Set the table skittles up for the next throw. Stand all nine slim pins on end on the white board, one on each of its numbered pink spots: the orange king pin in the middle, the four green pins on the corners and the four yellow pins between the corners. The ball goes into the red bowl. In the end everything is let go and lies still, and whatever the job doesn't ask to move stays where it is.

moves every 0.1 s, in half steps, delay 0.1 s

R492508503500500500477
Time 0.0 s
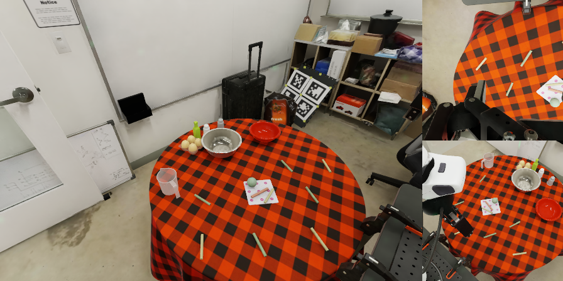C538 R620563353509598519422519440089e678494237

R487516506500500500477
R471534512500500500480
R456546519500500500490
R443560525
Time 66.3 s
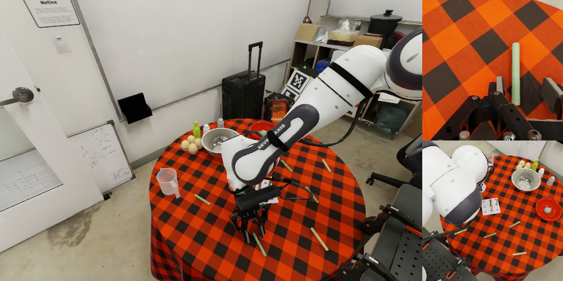C538 R533670331520579442406498466049e604534347

R508508511501502494500
R508506511501502494500
R509506509501502494500
R509504507
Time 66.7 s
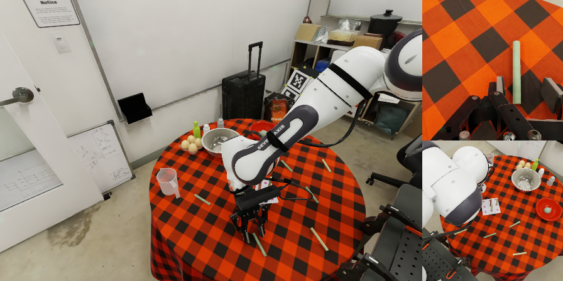C538 R534671332520579442406498466049e604535347

R507502505
R505502503
hold
hold
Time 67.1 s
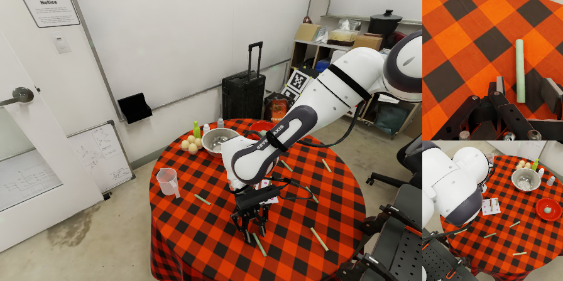C538 R534671332521578441406500467049e604535347

hold
hold
hold
hold
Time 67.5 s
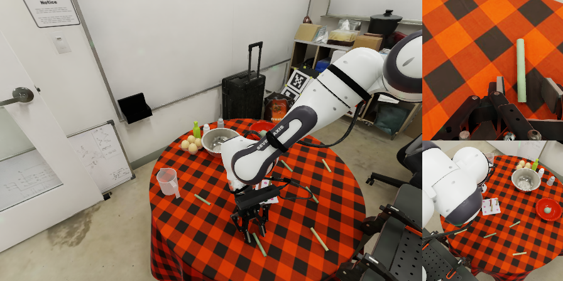C538 R534671333521579442406501467049e604535347

R500500500500500500460
R500500500500500500460
R500500500500500500460
R500500500500500500464
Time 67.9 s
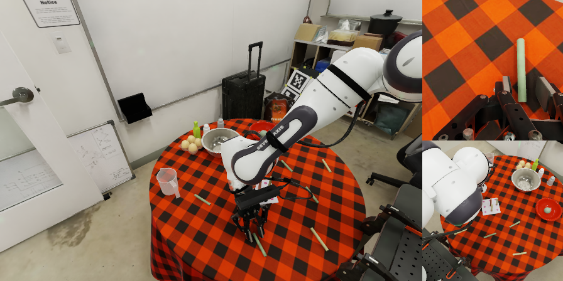C538 R534671333521579442406501467031e604535347

R500502500500500500474
R502502500500500500484
R502502500500500500492
R502502500500500500491
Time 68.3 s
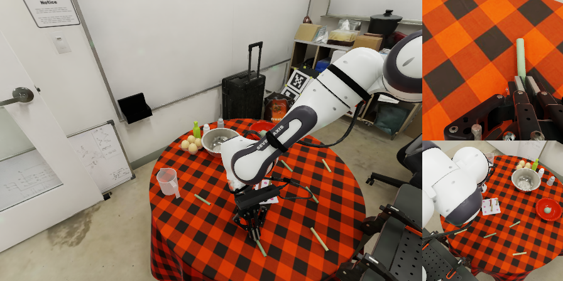C538 R534671333521579442406501467008e604535347

R500490502500500500492
R499480504
R498460512508502499492
R495440523514506500492
R496428531528512498492
R499422535540516498492
R503430536548518497492
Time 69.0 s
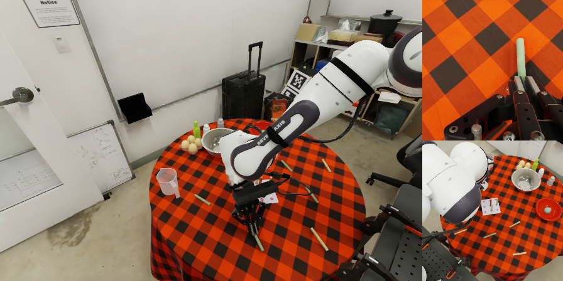C538 R533667337520582447404504471008e604531346

R510438537552518496492
R514448542554518496492
R515456548554520496492
R516462552552520496492
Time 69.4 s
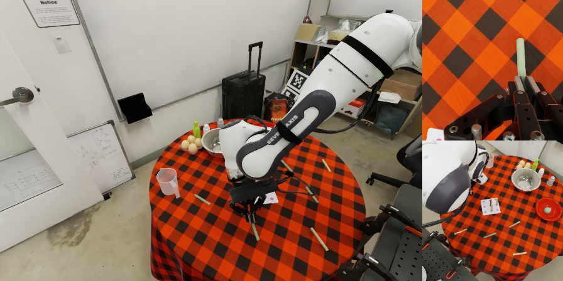C538 R531660343519592466402513482008e603519340

R514466553552520498492
R512468553552520498492
R510470553550520499492
R510470551550520499492
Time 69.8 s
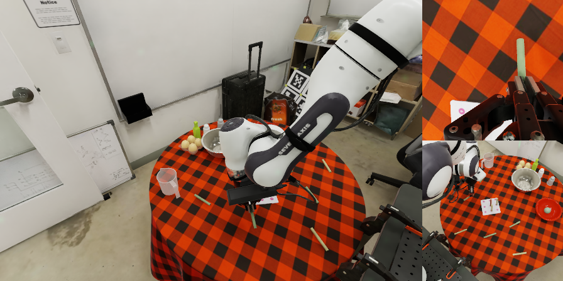C538 R532657353520597489402519497008e600512332

R507470549549520501492
R507470549549520501492
R507472547549520501492e472476435
R505472548549520501492
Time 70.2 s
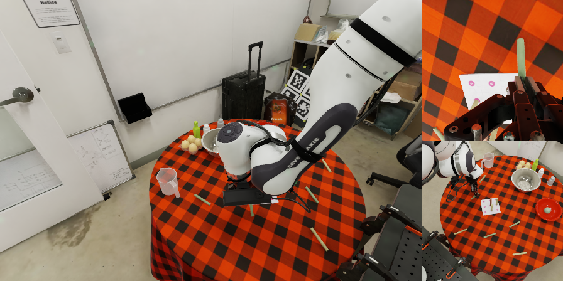C538 R532655362523596513403521513008e596509324

R505474546546520499492
R501476546546518499491
R501476548546520499491
R502480552546520497491
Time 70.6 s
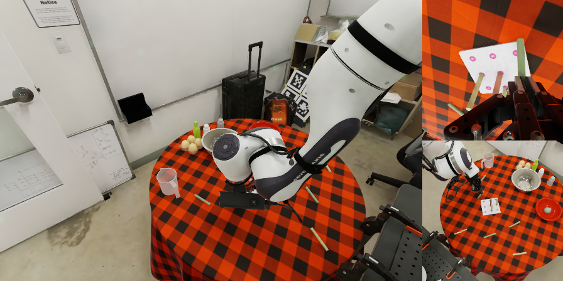C538 R533651371526590535405517528008e590509315

R502486552546520495491
R500494553546520495491
R500498555546520495491
R499506559546520495491
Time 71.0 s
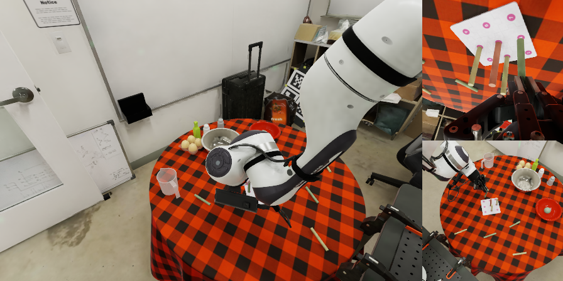C538 R533647379533578553410509542008e586511310

R501512561544518496491
R499516545532512495491
R501526536519508495491
R502528530512506496491
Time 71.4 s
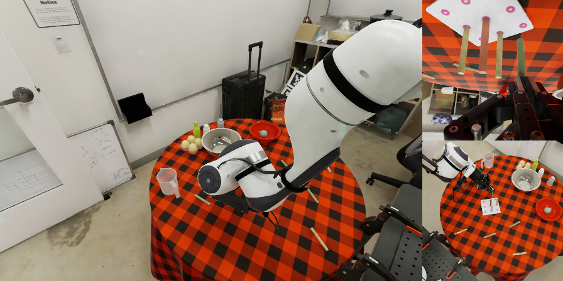C538 R534646387539565565414501551008e580518306

R504528528506504497491
R505526521
R506526513
R507528505
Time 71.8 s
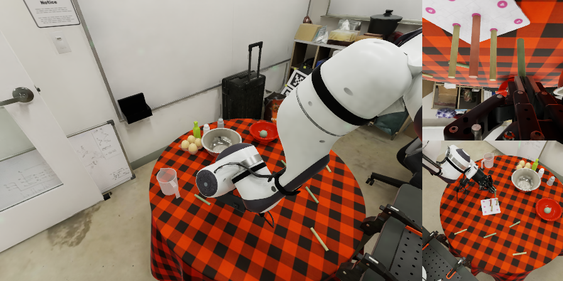C538 R534649392541561567415499553008e578523307

R506530501
R506532499
R504532497
R504530497
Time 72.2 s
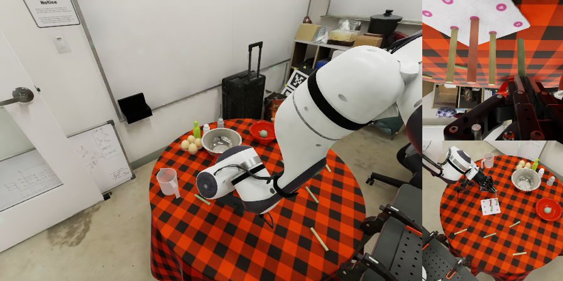C538 R534651392542561568415499553008e577525307

R504528497
R504524497
R506520497
R506518497
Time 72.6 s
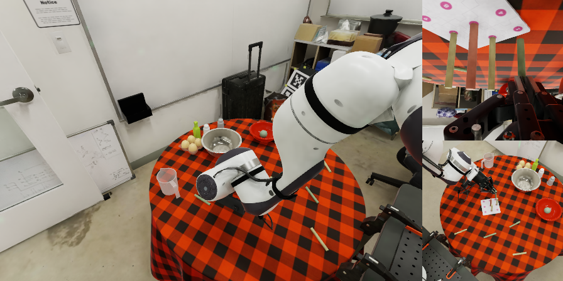C538 R534652392542561568415499553008e576527307

R506516497
R506516497
R506516497
R504514497
R500510498
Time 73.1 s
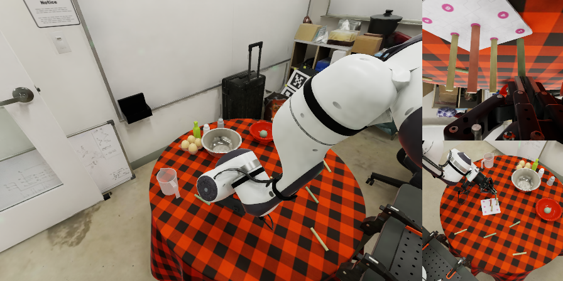C538 R535654392542560568415500553008e576527307

R498506498
R496502499
hold
hold
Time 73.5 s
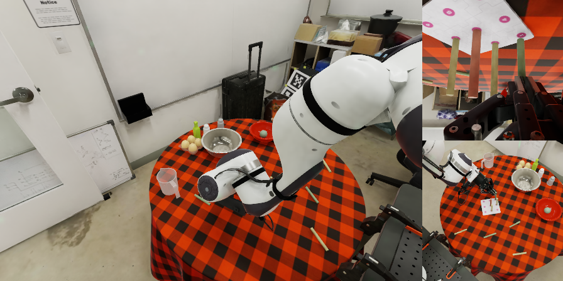C538 R535655392542561567415500553008e576527308

hold
hold
hold
hold
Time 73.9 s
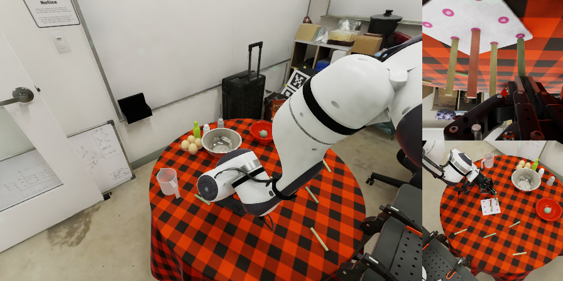C538 R534655392541562567415500553008e576528308

R498502500
R496504503
R496506503
R498506502
R498508502
R498508502
R498506502502500500532
R498506502502500500532
R498506502502500500531
R498506502502500500521
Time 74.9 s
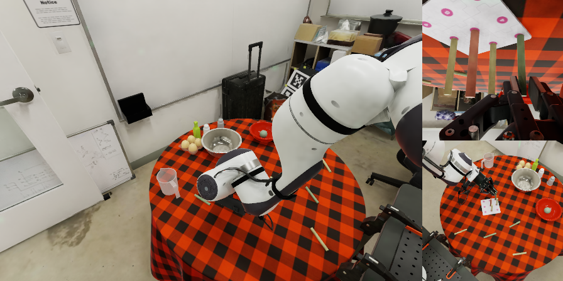C538 R534655392541562567415500553023e576528308

R495498495502500500511
R492488485
R492468471500500500500
R494450456498500500500
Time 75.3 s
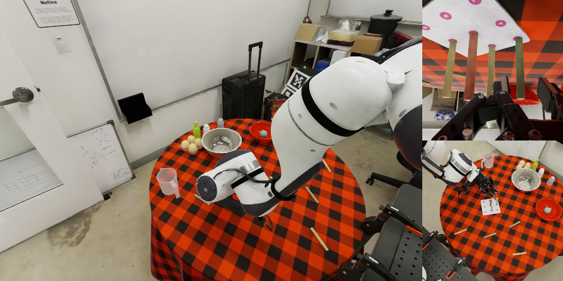C538 R533656392541562567415500552039e576528308

R513432452486496502500
R537418446474492502500
R564418452460490504500
R583426457451488507500
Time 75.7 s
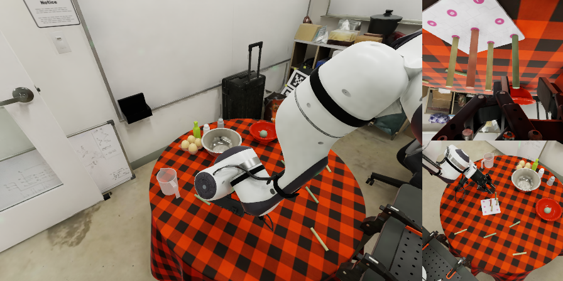C538 R531650388538566565413502549039e579522308

R596438466445488508500
R602446467443486508500
R604456464443486510500
R600462463443486510500
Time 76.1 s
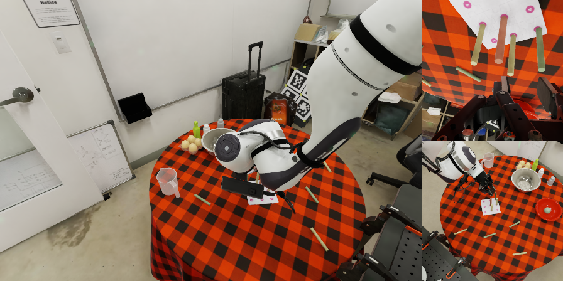C538 R541643387531581549409511540039e591507313

R597468461445484510510
R595470462445484510510
R593478462447484510508
R592482464447484510500
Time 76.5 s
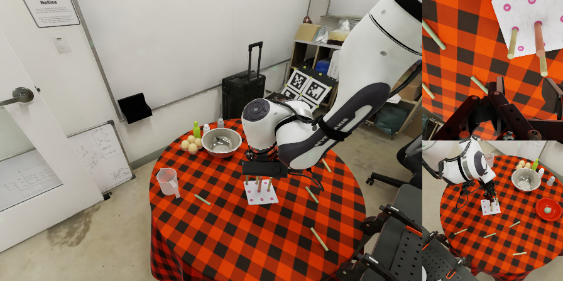C538 R553640386524593527406516529049e604498320

R588492467449484510500
R584498467449484510500
R582506468449484510500
R582512468449484510500
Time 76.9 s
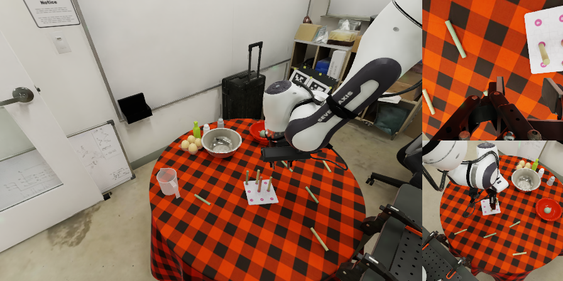C538 R565641386518598503403517515050e615495326

R578520468447484508500
R572528469446484506500
R565540472444484506500
R555546478445486508500
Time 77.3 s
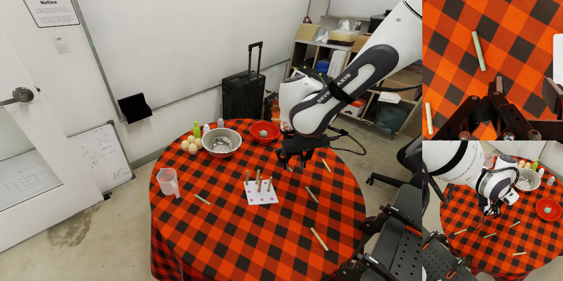C538 R578643384515597480401516502050e623496332

R548552481445486508500
R544556483443486508500
R540558484443486508500
R536560485443486508500
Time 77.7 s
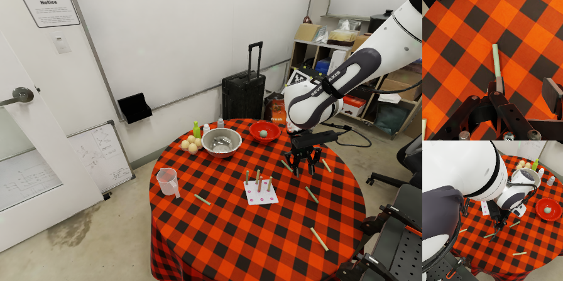C538 R588650382515589458401511489050e627505342

R532564487447488508500
R525562488453490507500
R515550490462494506500
R506542489472498504500
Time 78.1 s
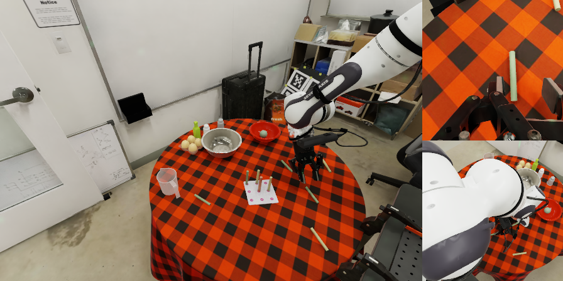C538 R596660382516578439402504479050e629519352

R502534490480500501500
R501524490486500500500
R501516490490502498500
R500510488492502497500
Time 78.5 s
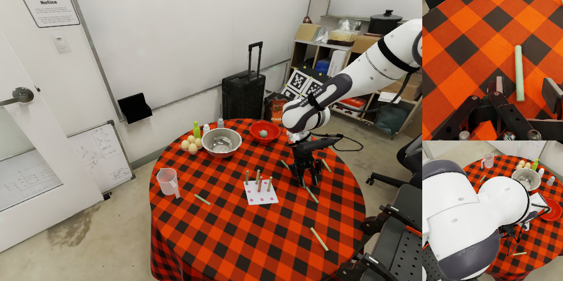C538 R597667382515573434403500478050e630528357

R502508488493502497500
R502508488493502497500
R504508487493500497500
R504510487493500497500
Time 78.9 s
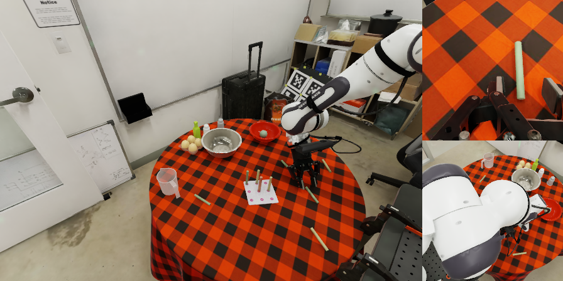C538 R596669382515573433402500478050e630530357

R504510489493500497500
R504508489495502495500
R504504489495502495500e486506498
R506500489495500495500
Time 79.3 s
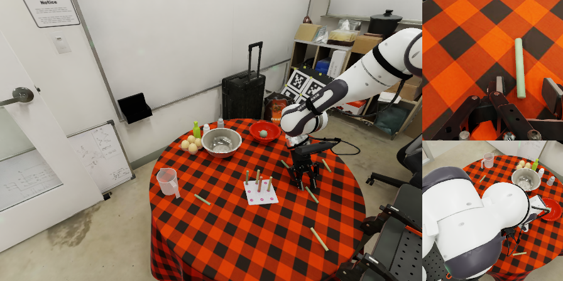C538 R596671382514572433402499478050e629532358

R504496489495500495500
R504496489495500495500
R504496487495500495500
R504496487495500495500
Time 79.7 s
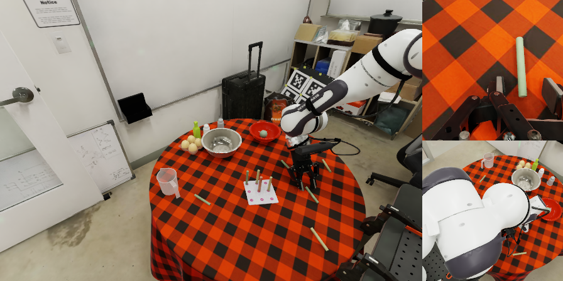C538 R597671382515572433402499478050e629533358

R500496488
R499496492
R499496496
hold
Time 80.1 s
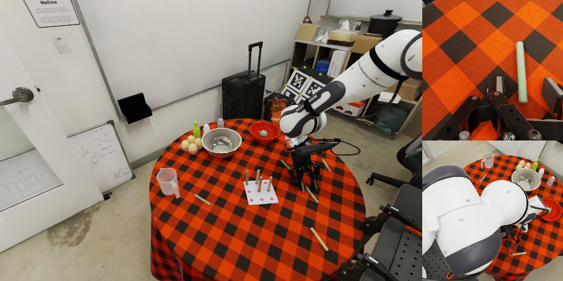C538 R597671381516571431403501478050e628533358

hold
hold
hold
hold
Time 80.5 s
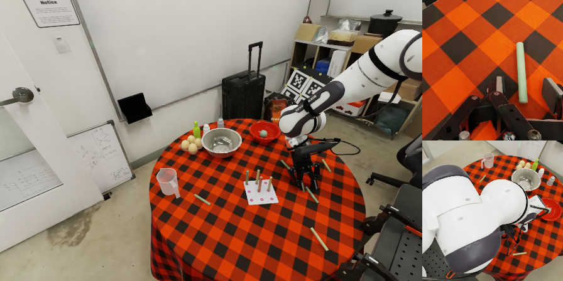C538 R597671381516571431403501478050e627533358

hold
R500498500500502502460
R500500500500502502460
R500500500500500502460
R500500500500500500463
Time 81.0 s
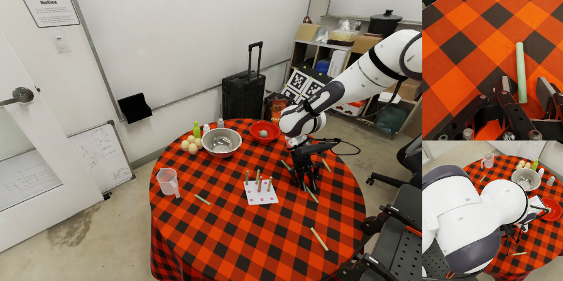C538 R597671381516571431402501478031e627533358

R500500500500500500473
R500500500500500500484
R500500500500500500491
R500500500500500500492
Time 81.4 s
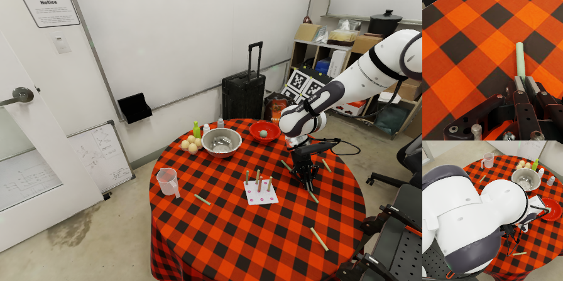C538 R597671381516571431402500478008e627532357

R500488498500500500492
R498478498
R493458497510504501492
R492438497518506499492
R489430494534510497492
R486428488544514496492
R481432479552516494492
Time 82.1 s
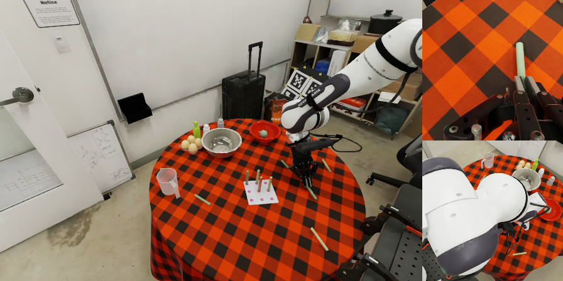C538 R595666383514577437402502481008e628525355

R479438471553516492492
R477448467555516492492
R475454467555514490492
R473462470557514490492
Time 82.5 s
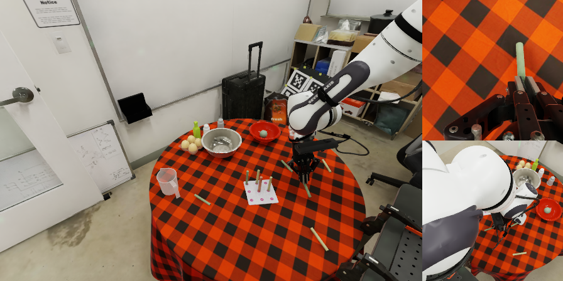C538 R589659382510590457401506491008e627509346

R472466474557514490492
R470470476557516492492
R468470478556516494492
R465470479556516496492
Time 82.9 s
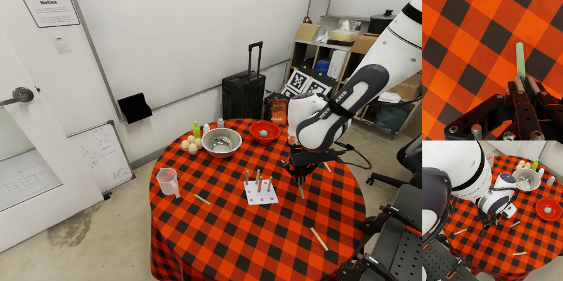C538 R583657379512598481401512501008e621500336

R463468479554514496492
R459468480554514498492
R454468478554514498492
R452468479555516500492
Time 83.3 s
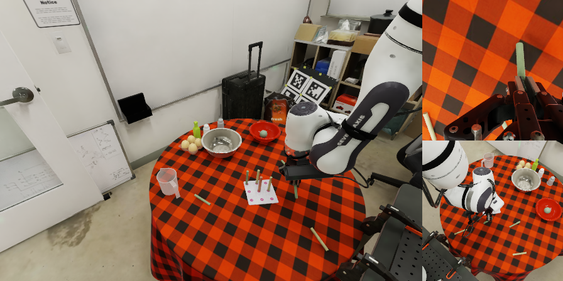C538 R578654378515598508402514512008e611497324

R450470477553516500492
R448474479553514502492
R447480482551514501492
R447488486551512501492
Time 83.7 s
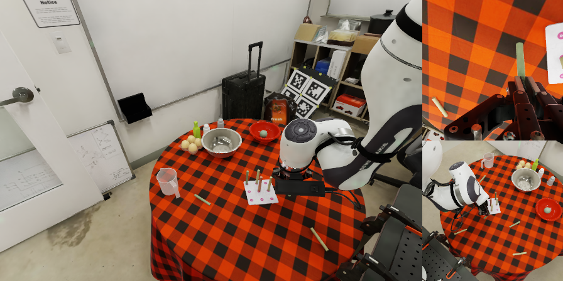C538 R571650376519592533404511524008e598496307

R448492488552512498492e415552363
R449494495554512496492e417564363
R443494498556512496492
R444508502546508497492
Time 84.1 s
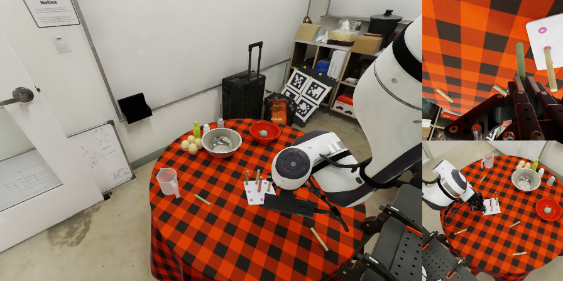C538 R564648372523582552406505533008e588501290

R452518505534506497492
R465520511524504498492
R478520515514502500492
R485518510508500501492
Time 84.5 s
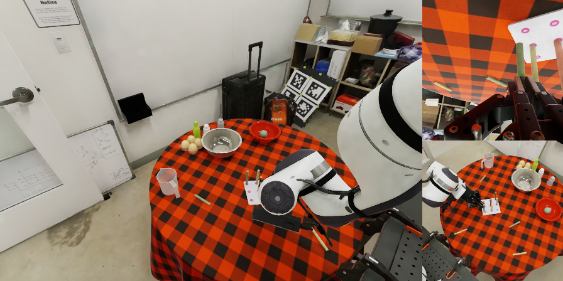C538 R558650371526572564407501537008e581509279

R489518506
R488518500
R488520498
R487522496
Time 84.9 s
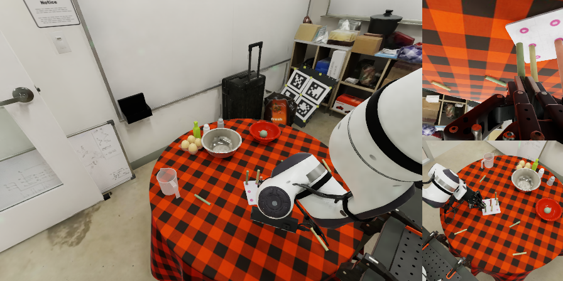C538 R558652373527570566407501537008e579513278

R487522494
R485520494
R485518494
R485514494
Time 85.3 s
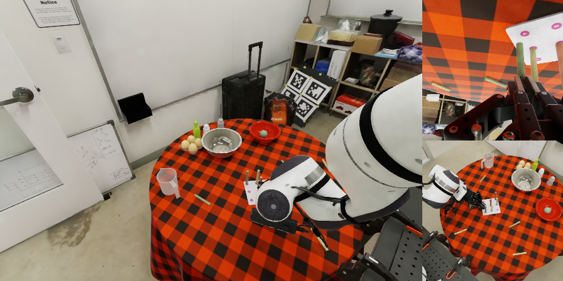C538 R559654373527570566407501537008e578514278

R487512494
R487510492
R487510492
R489510494
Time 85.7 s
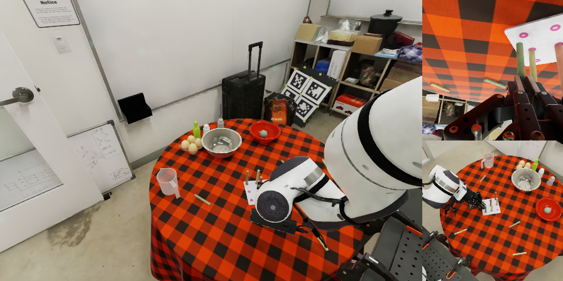C538 R558654373527570566407500537008e577515278

R493508497
R496504499
hold
hold
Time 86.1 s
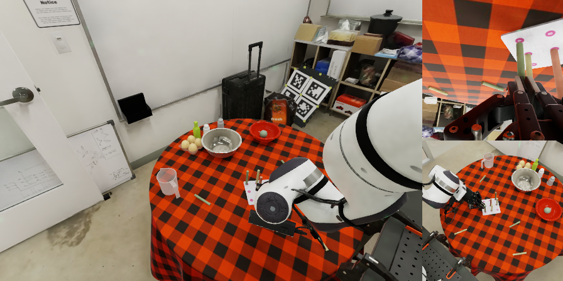C538 R557655372526570566407500537008e577516277

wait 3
R500502500
R498504502
R498506502
R498506502
R498504502
hold
R498502502500500500532
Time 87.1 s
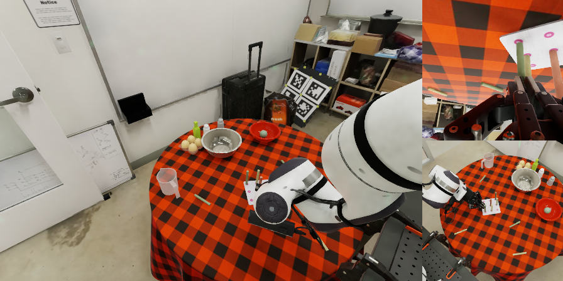C538 R556656372526570566407499537008e577516278

R500502502500500500532
R500502500500500500531
R500500500500500498521
R499492490500500500511
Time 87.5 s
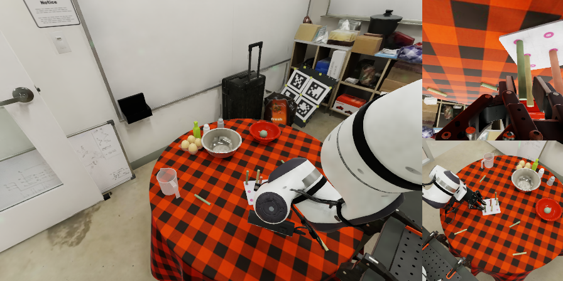C538 R556656372526570566407499537033e577516278

R497484482
R507478463494498499500
R516472443488496500500
R529474435474490500500
